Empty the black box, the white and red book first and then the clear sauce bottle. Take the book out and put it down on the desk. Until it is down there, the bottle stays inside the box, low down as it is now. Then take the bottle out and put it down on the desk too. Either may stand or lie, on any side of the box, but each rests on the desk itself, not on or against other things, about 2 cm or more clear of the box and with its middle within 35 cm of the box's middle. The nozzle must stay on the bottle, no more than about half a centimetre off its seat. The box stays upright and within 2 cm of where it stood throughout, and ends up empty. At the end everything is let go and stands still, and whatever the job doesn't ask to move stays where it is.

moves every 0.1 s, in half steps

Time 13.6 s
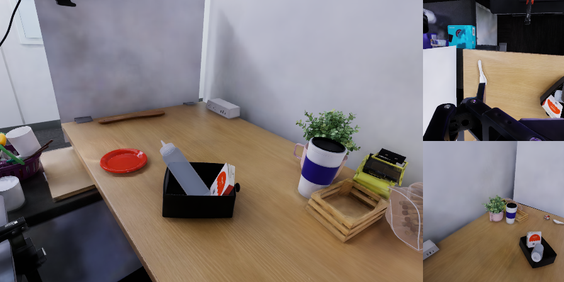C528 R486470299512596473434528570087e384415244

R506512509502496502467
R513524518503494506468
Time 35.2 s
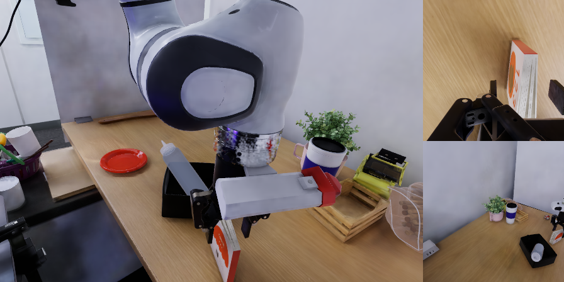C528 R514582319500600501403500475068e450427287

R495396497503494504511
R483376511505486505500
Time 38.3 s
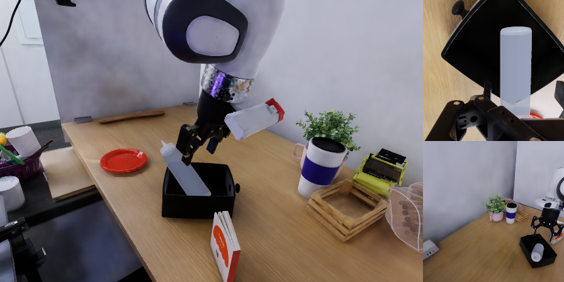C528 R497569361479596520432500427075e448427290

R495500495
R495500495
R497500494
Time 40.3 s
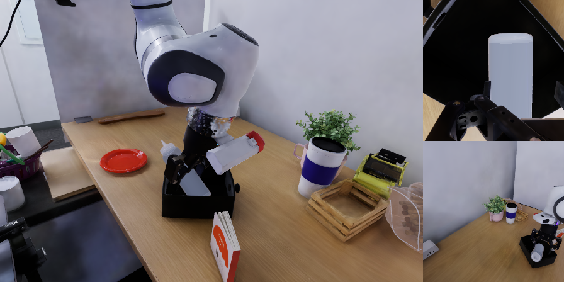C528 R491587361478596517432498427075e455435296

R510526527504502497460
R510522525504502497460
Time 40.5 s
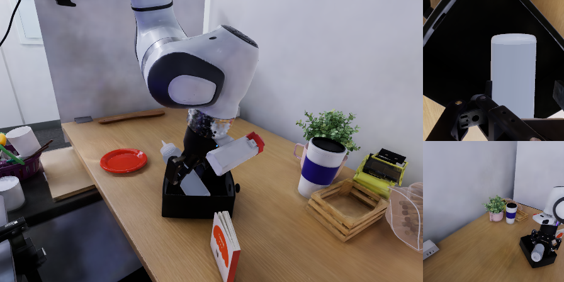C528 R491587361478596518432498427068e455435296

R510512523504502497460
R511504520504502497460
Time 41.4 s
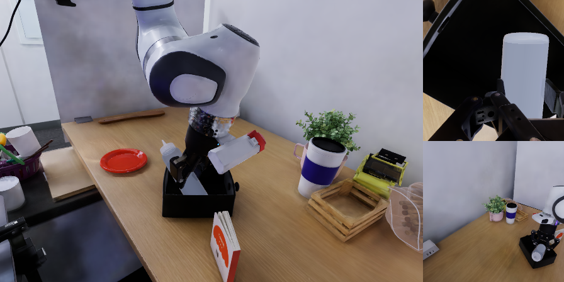C528 R492587362479596518432499427048e455435296

R504510514
R504510510
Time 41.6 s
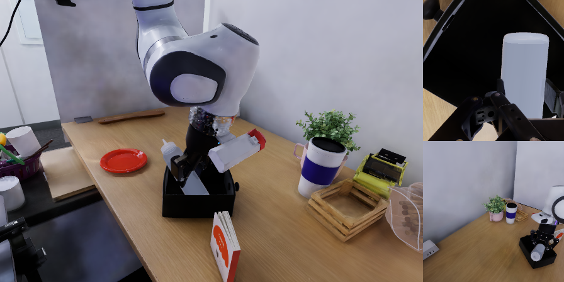C528 R493587363480596519432500427048e455436296

R501510506
R501508504
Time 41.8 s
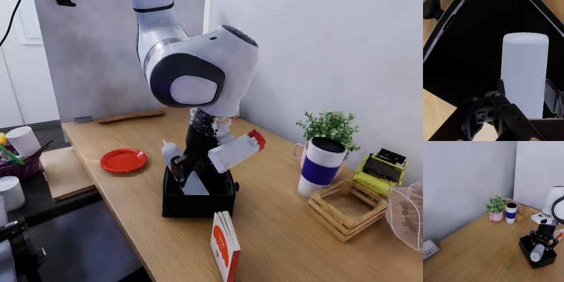C528 R493587363480596519432500427048e455436297

R500506502
R500506500
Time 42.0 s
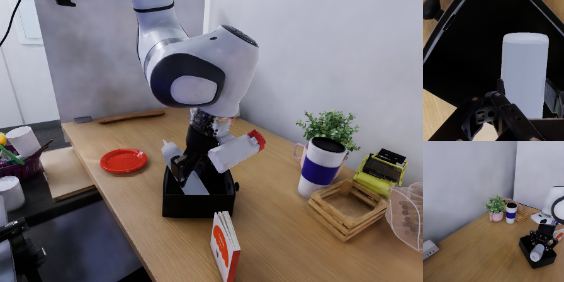C528 R493587364480596519431500427048e456436297

R500506500
R500506500
R500488498497500496490
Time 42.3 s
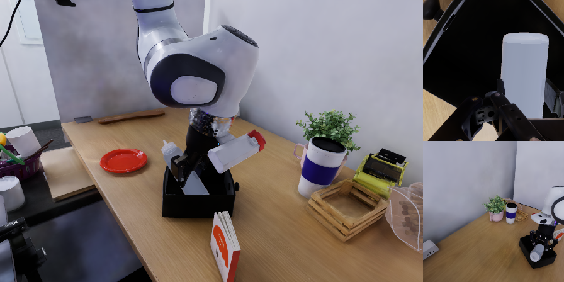C528 R493587364480596519431500428048e456436297

R500470498493500493490
R499436496485498484490
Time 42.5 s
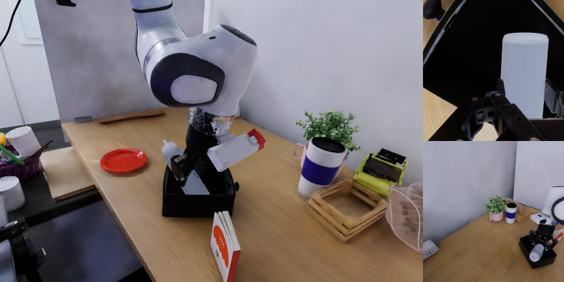C528 R493587364481597518431500428048e455436297

R501402492476498476490
R500376498471498468490
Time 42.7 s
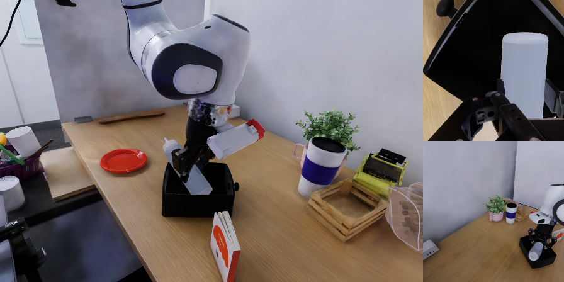C528 R495583366488598512432501427048e450434299

R492360501468496467490
R487380520471492470490
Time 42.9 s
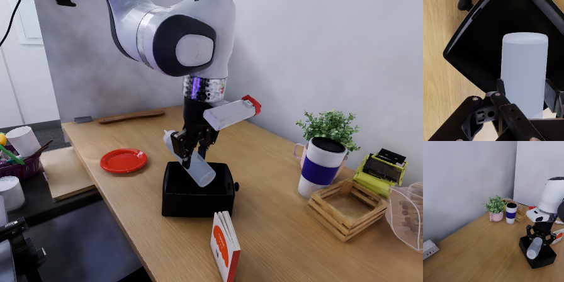C528 R495575369497600505433502426048e443430300

R490408536476490476490
R496442523481492485490
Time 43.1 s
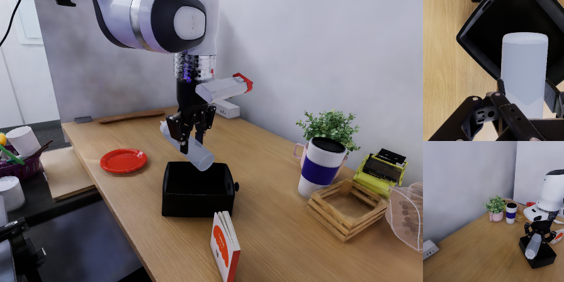C528 R493568373503600501436503424048e438428301

R505470534484490488490
R513486542486488490490
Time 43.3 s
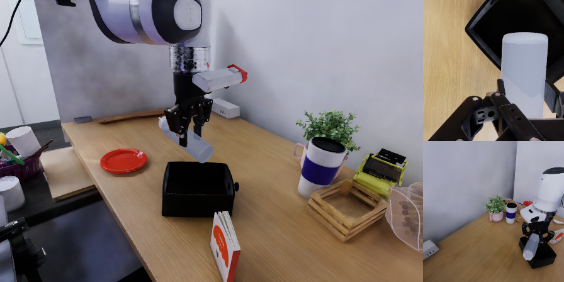C528 R492566377507600498438503422048e437428303

R518496562486486490490
R516500550489490492490
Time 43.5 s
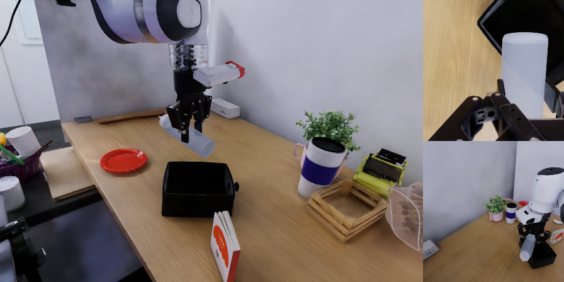C528 R493566382509600497441503419048e437430305

R515506558487490492490
R516510564487488492490
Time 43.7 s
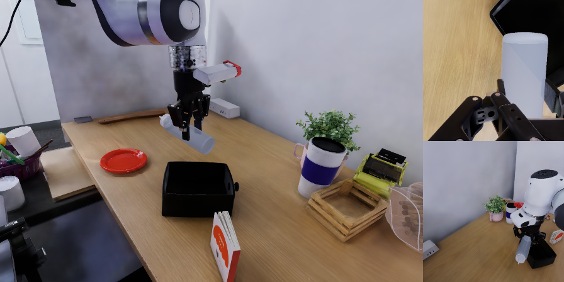C528 R493567387511599496444503418048e437432309

R518510574486486490490
R518508560489488492490
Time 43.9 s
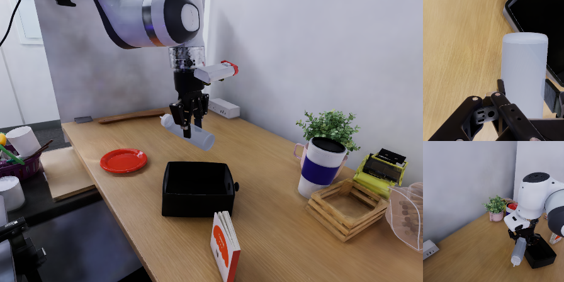C528 R493569393514599495447503415048e437436312

R519524554489490492490
R520538551489492492490
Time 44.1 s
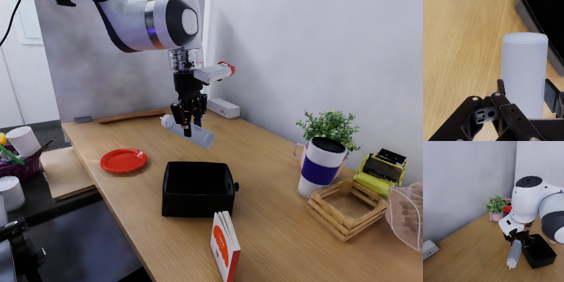C528 R493571398515599494450503414048e438439316

R522548551489492492490
R521564543489494494490
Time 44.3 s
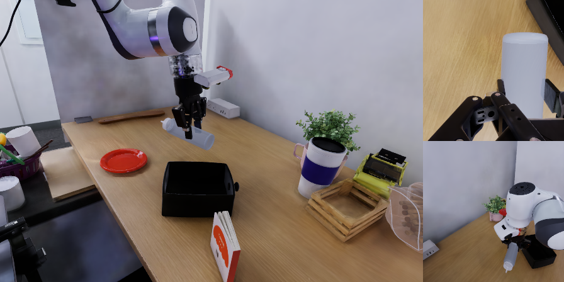C528 R493575402517598493452502412048e438444320

R520568533491496495490
R520566521491500495490
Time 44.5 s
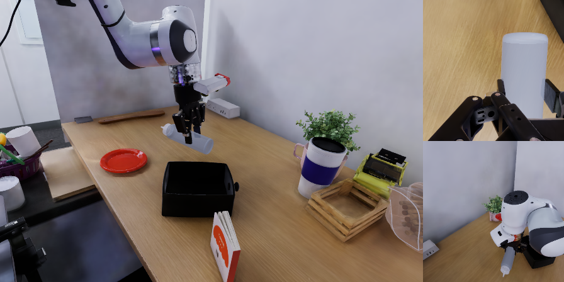C528 R493581405518598492453501412048e439449323

R520550513493500495490
R522536509495500497490
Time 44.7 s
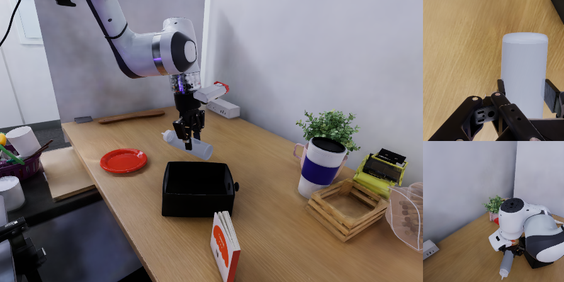C528 R493587406518598491453500412048e440454325

R519524507
R519516505
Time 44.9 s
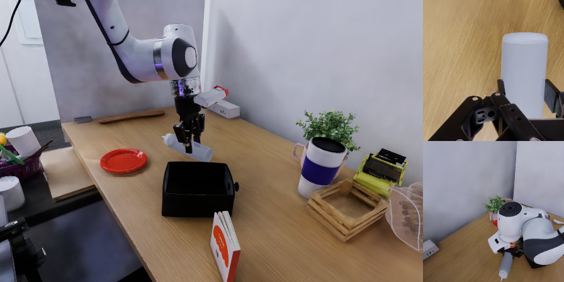C528 R493590407518598491453500412048e440456327

R519512505
R517510503
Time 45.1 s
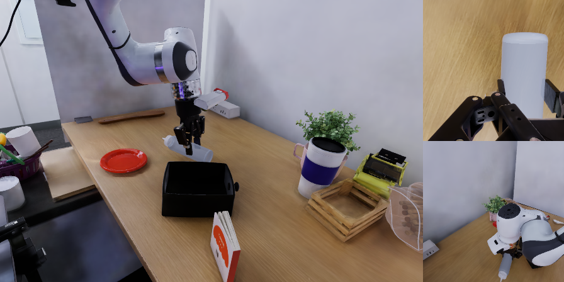C528 R494591407518598491453500412048e441458327

R516508501
R514508502
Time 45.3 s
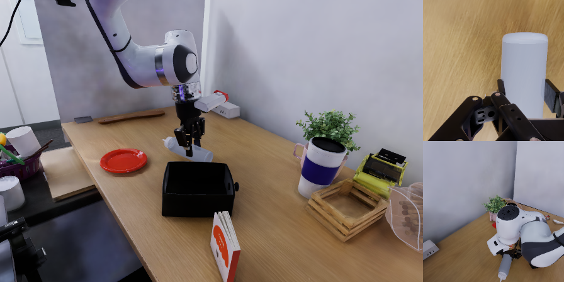C528 R494593408518598490453500412047e441459328

R514506502
R514504502
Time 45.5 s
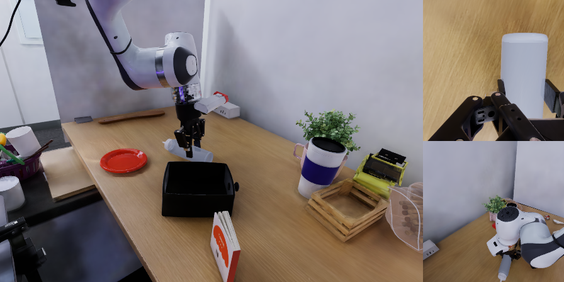C528 R494594408518598491453500412047e441460328

R514500500
R514500498
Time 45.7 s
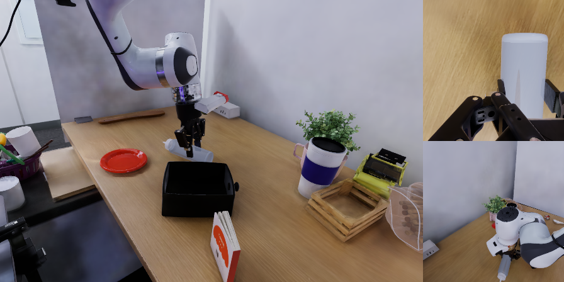C528 R494594409518598491453500412047e441460328

R512500496
R511500494
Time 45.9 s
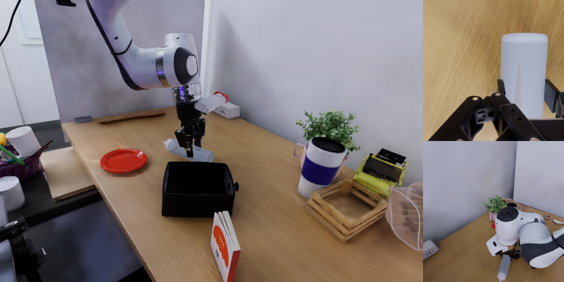C528 R494594409518598491453501412047e441461328

R511500494
R511500494
R511500494
R509500494
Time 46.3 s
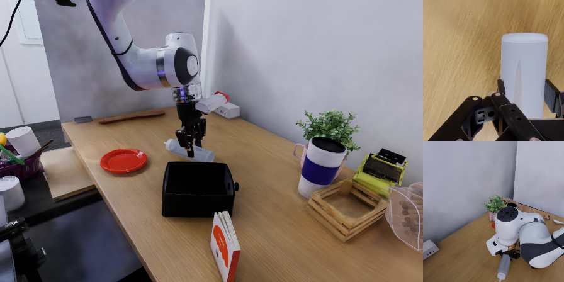C528 R495594409519598491453501412047e441461328

R505498493
R503498493
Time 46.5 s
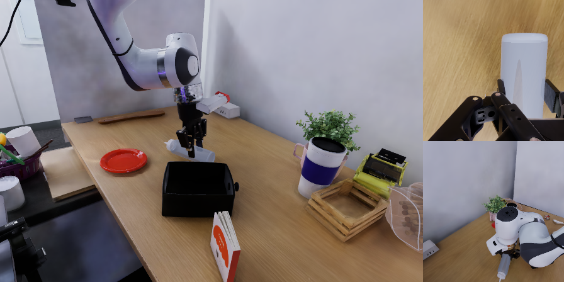C528 R496594408519598491453501412047e441461328

R499498496
R499498496
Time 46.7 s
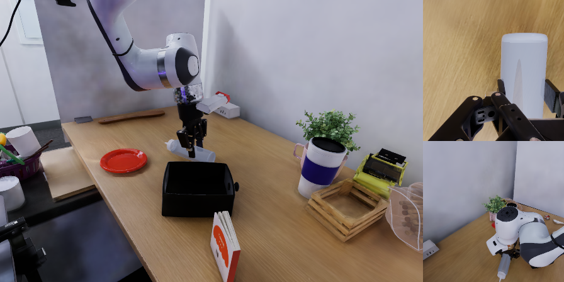C528 R496594408519598490453501412047e441461329

R497498496
R497498496
R497498496
R497498496
R497498496
hold
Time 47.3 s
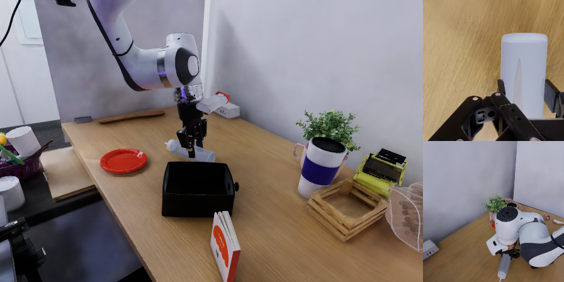C528 R496594408519598490453500412047e441461329

R498496498500500500530
R498494500500500502530
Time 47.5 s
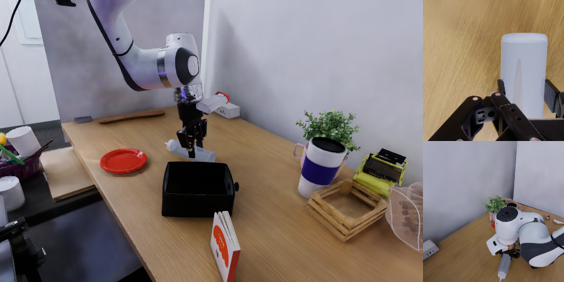C528 R496594408519598490453500412051e441461329

R498494500500500502530
R498492502502500502523
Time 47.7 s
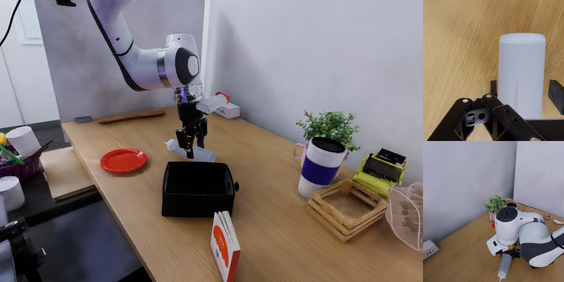C528 R496594407519598489453499412067e441461329

R497474507502500502515
R495456507504500501506
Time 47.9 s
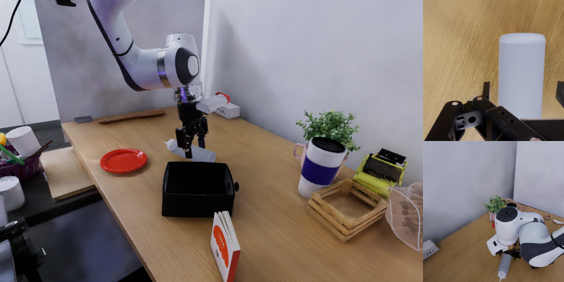C528 R496594407519598489453499412078e441461328

R491416509
R487380510
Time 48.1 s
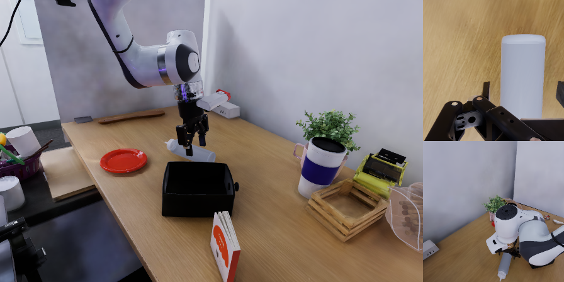C528 R496590408520598489453500412078e441459328

R481364507
R476364502
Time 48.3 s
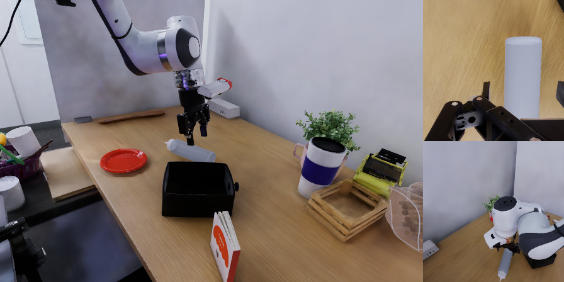C528 R496581410520597490452501412078e440455326

R475390494
R474414490
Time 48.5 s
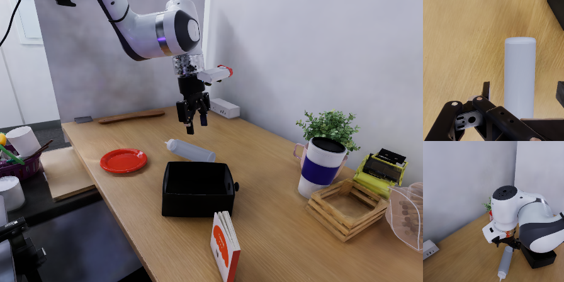C528 R496573411520597490452501412078e439450324

R478440489
R478456489
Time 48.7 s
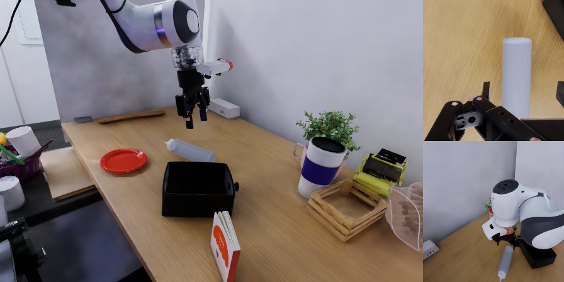C528 R495570410520597490452501412078e438448323

R480470491
R483478493
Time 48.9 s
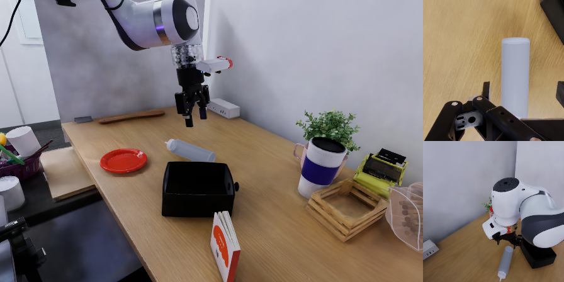C528 R495569410520597489452501412078e438447322

R485482492
R485482494
R485482494
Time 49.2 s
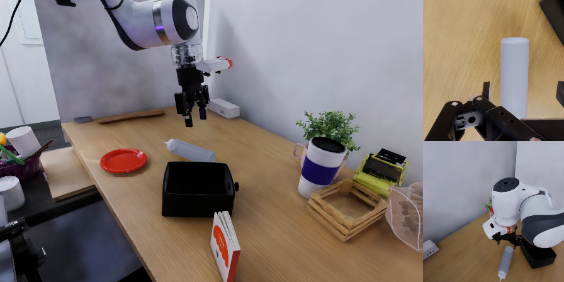C528 R495569410520597489452500412078e438447322

R485482496
R487482496
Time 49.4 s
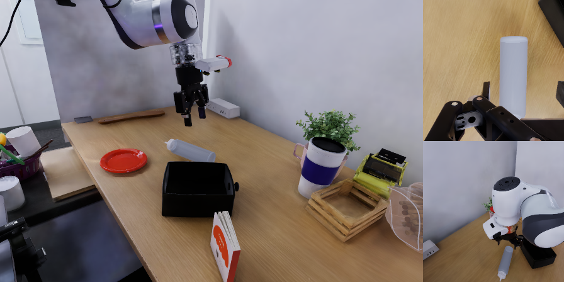C528 R494567410520597490452500412078e437446322

R491486495
R495494497
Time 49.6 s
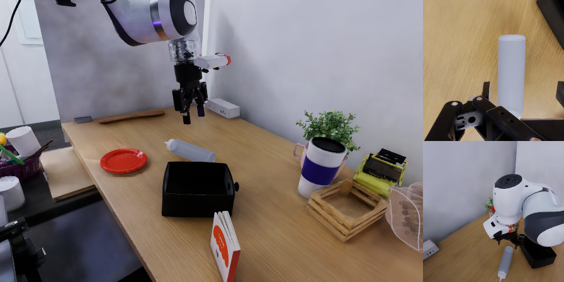C528 R493566409519598490452500412078e437445321

hold
R502504502
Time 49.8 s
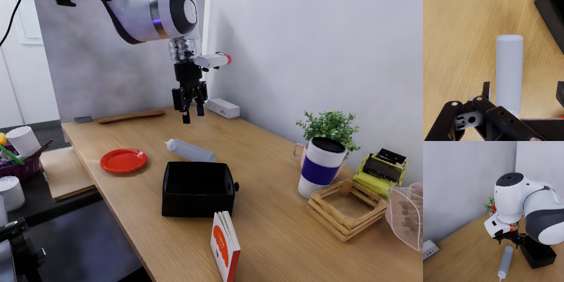C528 R493566409519598490453500412078e437444320

R503506506
R501506508
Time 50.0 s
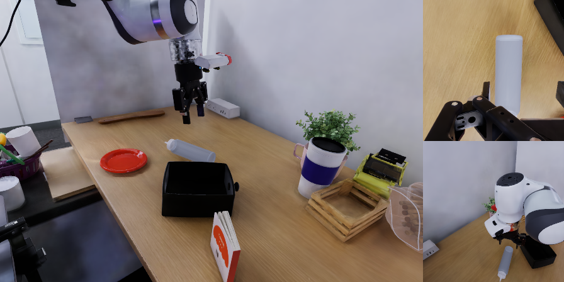C528 R493566408518598490453500412078e437444320

R501504508
R501504508
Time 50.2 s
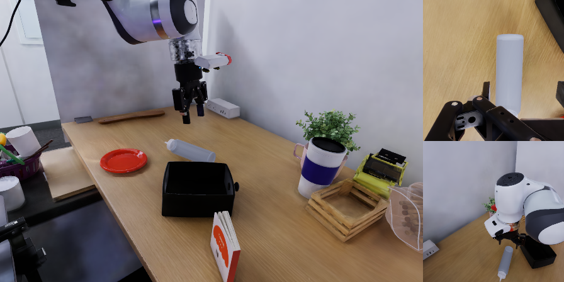C528 R493566409518598491453500412078e437444320

R503504506
R503504504
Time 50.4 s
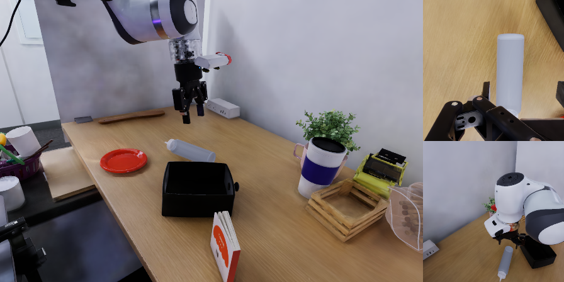C528 R493566409518598491453501412078e437444320

R503506504
R503506504
R503504504
R503504504
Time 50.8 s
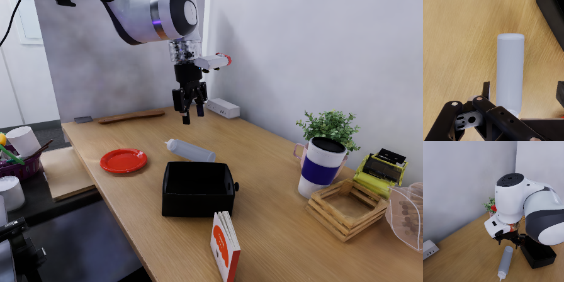C528 R493566409518598491453501412078e437444320

R503502504
R503500504
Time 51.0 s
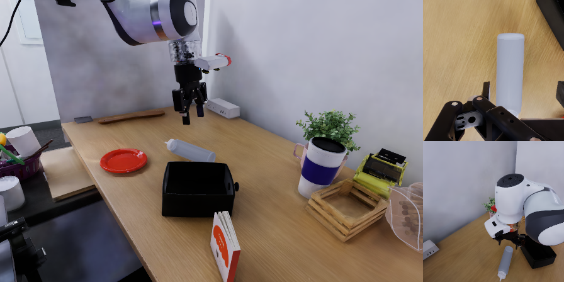C528 R493567409518598491453501412078e437444320

R503498504
R503498504
R503498504
hold
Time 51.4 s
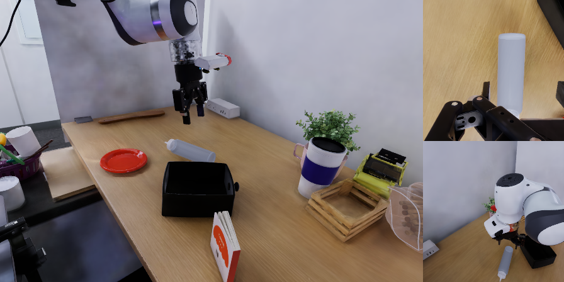C528 R493566409518598491453501412078e437444320

hold
hold
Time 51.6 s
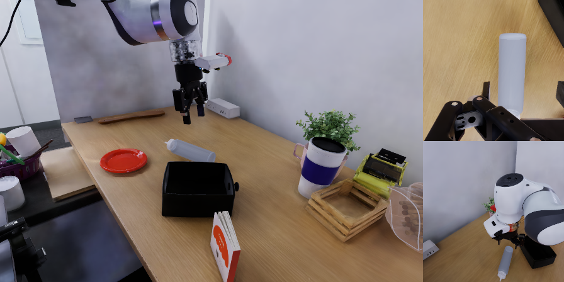C528 R493566410518598491453501412078e437445321

hold
hold
